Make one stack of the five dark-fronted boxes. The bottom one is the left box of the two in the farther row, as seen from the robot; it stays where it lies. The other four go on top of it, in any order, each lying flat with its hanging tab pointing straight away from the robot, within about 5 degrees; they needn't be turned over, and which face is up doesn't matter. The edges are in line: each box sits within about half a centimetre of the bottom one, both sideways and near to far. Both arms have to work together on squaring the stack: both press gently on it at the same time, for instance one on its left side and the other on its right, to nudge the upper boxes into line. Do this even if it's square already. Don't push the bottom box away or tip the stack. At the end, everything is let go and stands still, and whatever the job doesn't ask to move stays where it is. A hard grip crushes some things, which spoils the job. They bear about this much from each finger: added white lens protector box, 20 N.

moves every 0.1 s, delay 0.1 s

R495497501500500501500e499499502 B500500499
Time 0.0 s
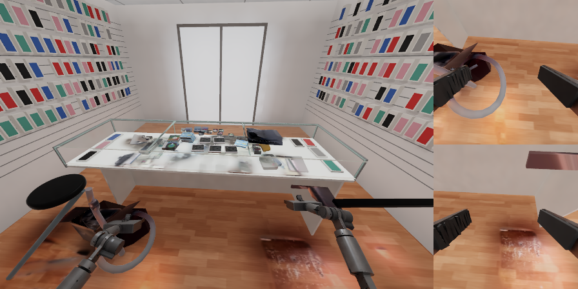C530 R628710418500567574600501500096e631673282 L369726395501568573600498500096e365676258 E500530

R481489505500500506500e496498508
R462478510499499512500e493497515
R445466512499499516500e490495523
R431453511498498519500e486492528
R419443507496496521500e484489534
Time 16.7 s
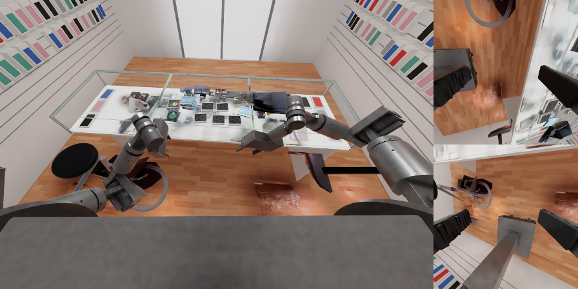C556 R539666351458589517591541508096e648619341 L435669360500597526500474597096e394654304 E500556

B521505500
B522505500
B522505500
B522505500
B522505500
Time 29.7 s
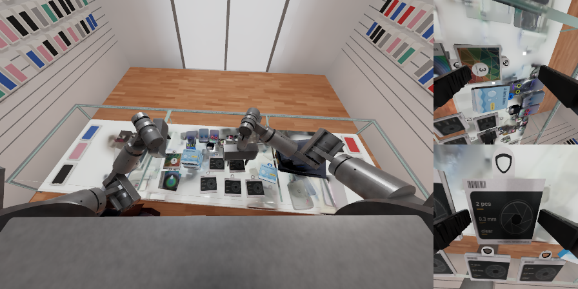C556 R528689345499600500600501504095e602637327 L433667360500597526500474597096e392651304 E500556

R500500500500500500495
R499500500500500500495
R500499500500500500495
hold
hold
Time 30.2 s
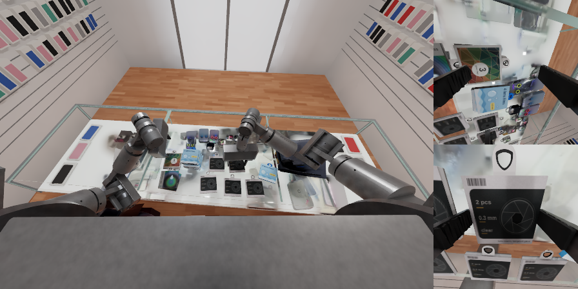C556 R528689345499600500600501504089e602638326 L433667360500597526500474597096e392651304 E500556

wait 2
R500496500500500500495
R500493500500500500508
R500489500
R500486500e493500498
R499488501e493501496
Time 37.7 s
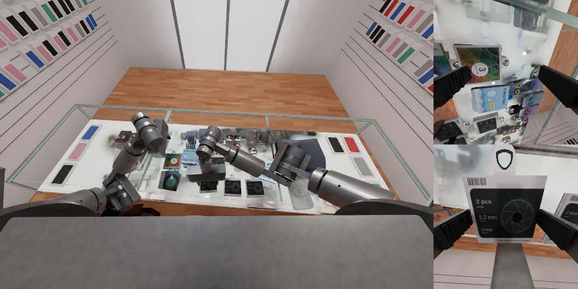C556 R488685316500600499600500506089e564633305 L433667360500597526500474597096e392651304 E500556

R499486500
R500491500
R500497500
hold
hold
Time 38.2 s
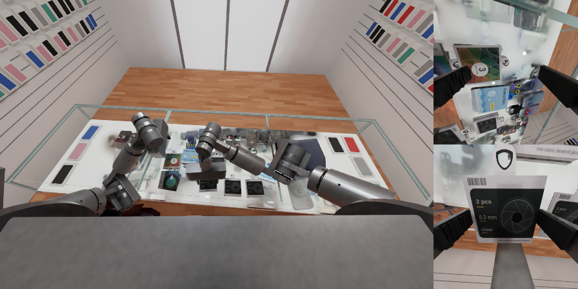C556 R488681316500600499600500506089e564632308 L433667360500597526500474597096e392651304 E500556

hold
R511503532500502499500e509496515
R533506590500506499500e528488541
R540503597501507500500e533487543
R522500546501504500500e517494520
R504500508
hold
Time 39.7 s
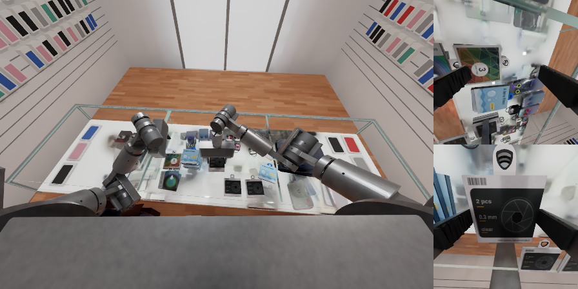C556 R499684346499600500600501499089e573629319 L433667360500597526500474597096e392651304 E500556

R500501500500500500514e497502494
R501500500500500500508e497502495
hold
hold
hold
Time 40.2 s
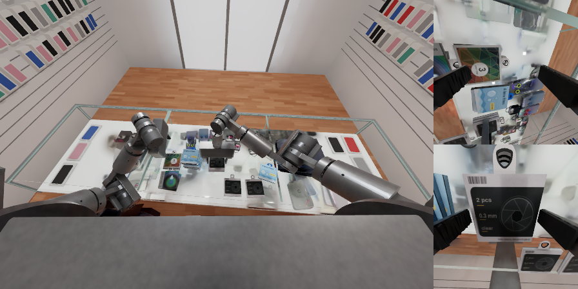C556 R500685346499600500600501499096e572629318 L433667360500597526500474597096e392651304 E500556

hold
R500495500
R500491500
R499488500
R499486500
R500489500
R500495501
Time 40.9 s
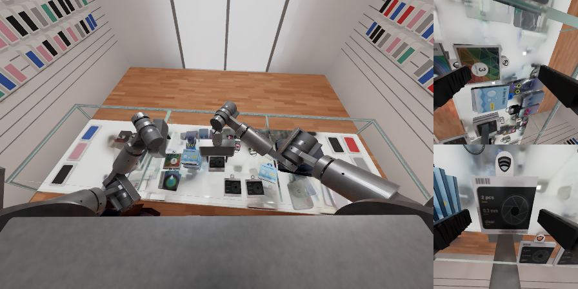C556 R500680346500600500600500500096e571628319 L433667360500597526500474597096e392651304 E500556

Re497501496
Re497501496
hold
hold
hold
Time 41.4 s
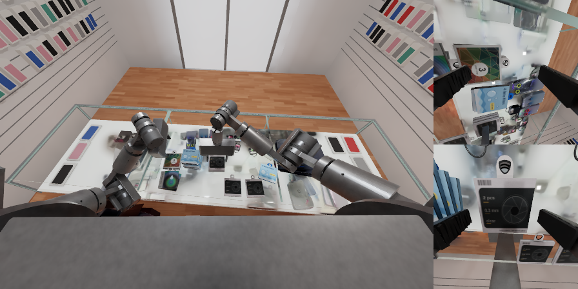C556 R500679346499600500600501500096e571628319 L433667360500597526500474597096e392651304 E500556

hold
hold
R501500497e501502499
R506501488e507508497
R512503477500502500500e514516494
R518505468e519522491
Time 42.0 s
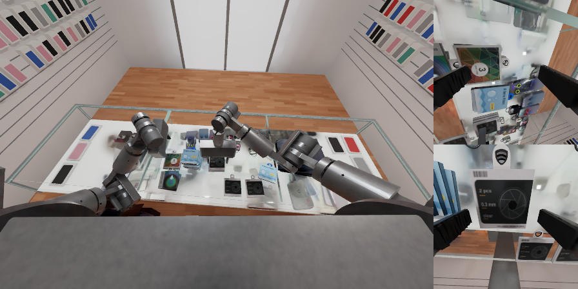C556 R501679342499600500600501499096e573631317 L433667360500597526500474597096e392651304 E500556

R523506460500502500500e523525489
R527506455e526526488
R529506455e526524487
R528506459e523521487
R524505467500501499500e518516489
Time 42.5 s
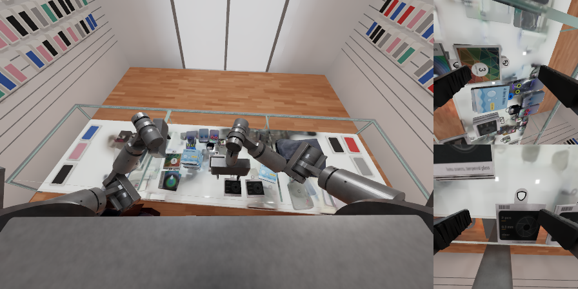C556 R515682319499600500600501496096e585643312 L433667360500597526500474597096e392651304 E500556

R515503480e511509493
R505501493e504503498
hold
hold
hold
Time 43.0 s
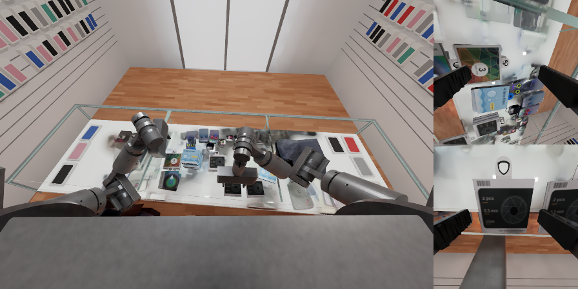C556 R520683312500600500600500495096e589647309 L433667360500597526500474597096e392651304 E500556

hold
R500506501
R499512501
R500508500
R500505500
R500506500
R500506500
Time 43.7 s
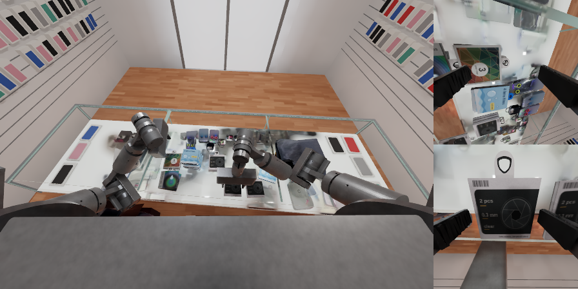C556 R520687312500600500600500495096e591648308 L433667360500597526500474597096e392651304 E500556

R500506500
R500504500
hold
R500500500500499500495
R500500500500499500495
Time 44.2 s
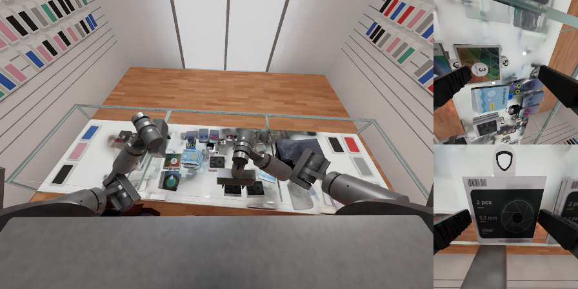C556 R520689312500600500600500495095e591649308 L433667360500597526500474597096e392651304 E500556

R500500500500500500495
R500500500500500500495
R500500500500500500495
hold
hold
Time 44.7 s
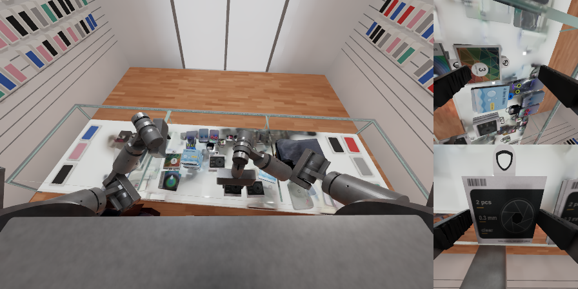C556 R520689312500600500600500495089e591649308 L433667360500597526500474597096e392651304 E500556

hold
R500496500500500500508
R500492500
R500489500
R500487500
R499487500
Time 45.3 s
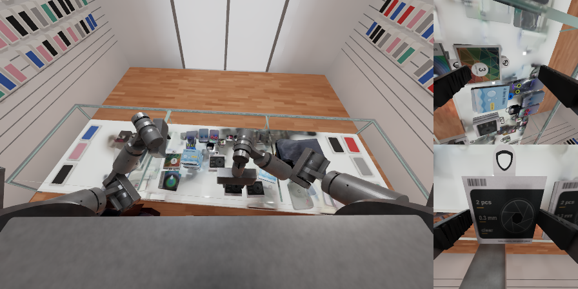C556 R520686312500600500600500495089e590648308 L433667360500597526500474597096e392651304 E500556

R499487500
R500486500
R500488500
R499494500
R499498501
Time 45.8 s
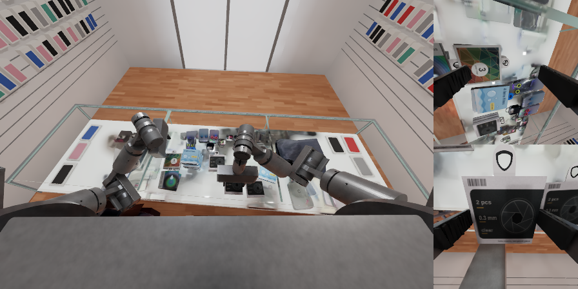C556 R520680312500600500600500495089e588646310 L433667360500597526500474597096e392651304 E500556

hold
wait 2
R497500503e499498502
R489500513499499500500e494493506
R480500526e488486511
R474501535499499500500e484480515
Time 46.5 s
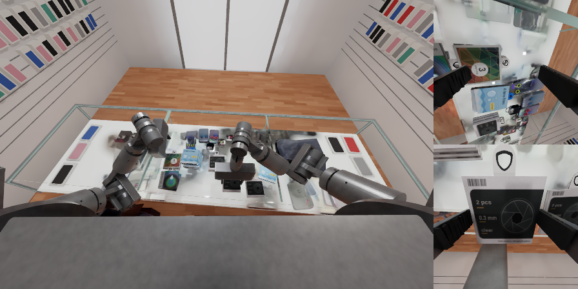C556 R517680317500600499600500496089e585643312 L433667360500597526500474597096e392651304 E500556

R472501541e482476517
R473499545501499500500e481474517
R477499543e482474515
R482499538501499500500e485477512
R488499530e488481509
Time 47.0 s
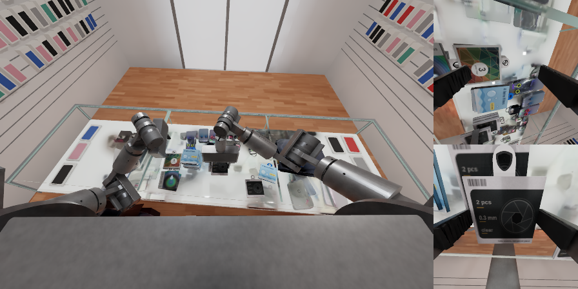C556 R503681339500600499600500498089e576631320 L433667360500597526500474597096e392651304 E500556

R493499518e493488505
R497498506e497495502
hold
hold
hold
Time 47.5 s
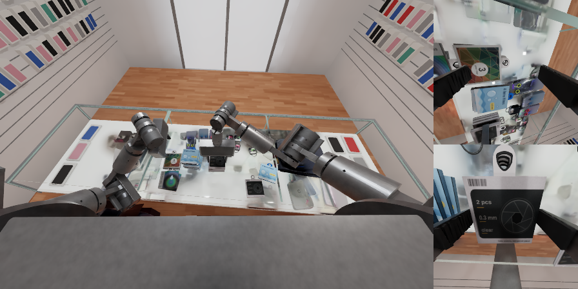C556 R500680346500600500600500498089e573626322 L433667360500597526500474597096e392651304 E500556

hold
R500501500
R499503501
R500504501
R500505500
R500504500e497505493
R500502500e497505492
R499501498500499500514
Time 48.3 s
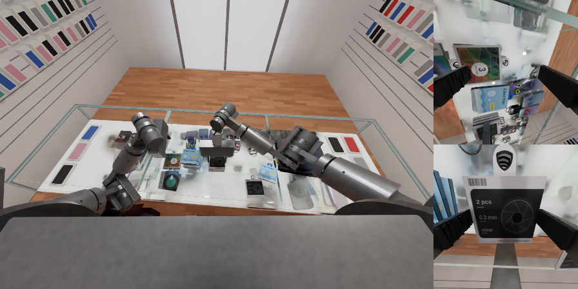C556 R500682347500600500600500498089e573627321 L433667360500597526500474597096e392651304 E500556

R500501499500499500508
hold
hold
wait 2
R500495500
R500491500
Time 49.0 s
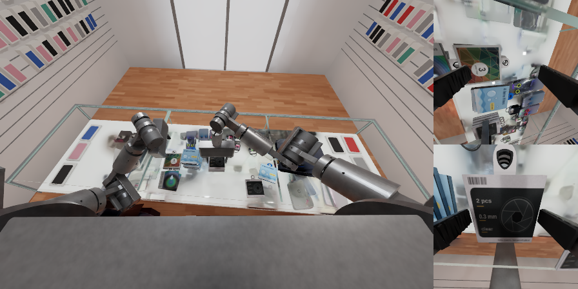C556 R500682346500600500600500499096e572628320 L433667360500597526500474597096e392651304 E500556

R500488500
R500486500
R499490501
R499496501e497501496
Re497503495
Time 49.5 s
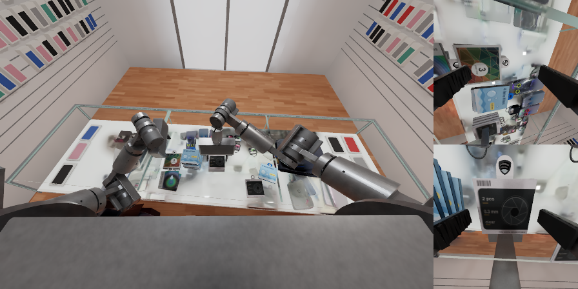C556 R500677346500600500600500499096e572626321 L433667360500597526500474597096e392651304 E500556

hold
hold
hold
R502499499e502501500
R506499497500501501500e509505502
R512499495501502502500e517510503
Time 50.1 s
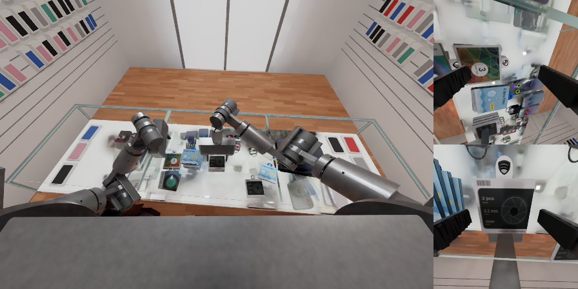C556 R500677346500600500600500499096e572627320 L433667360500597526500474597096e392651304 E500556

R519500492501502502500e524514504
R525502487500502502500e530516504
R532503482500502502500e536518503
R537504476e540519502
R542506472e542518500
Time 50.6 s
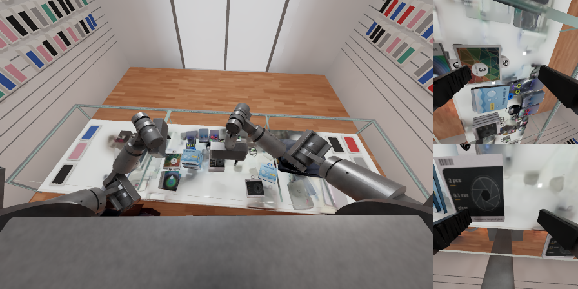C556 R513677338495600501600505496096e587635322 L433667360500597526500474597096e392651304 E500556

R546508468e544518498
R548509465500499499500e543516497
R548508464500498498500e540513496
R545508466500498497500e535510495
R538507471500498497500e529508495
